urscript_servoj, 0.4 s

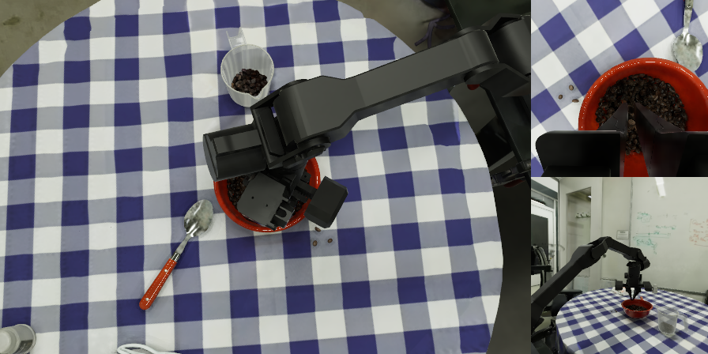R joints -2 140 126 -65 -10 -43, 520 11 81, 20 17 -97, 67 -75 0, 5. Camera 580 165 903, -7 -22 -97, -95 32 0
servoj([-0.0366, 2.4491, 2.2048, -1.1349, -0.1774, -0.7499])
rq_move(240)

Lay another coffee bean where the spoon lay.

servoj([0.0878, 2.1108, 1.6339, -0.8920, -0.1581, -0.6244])
rq_move(253)
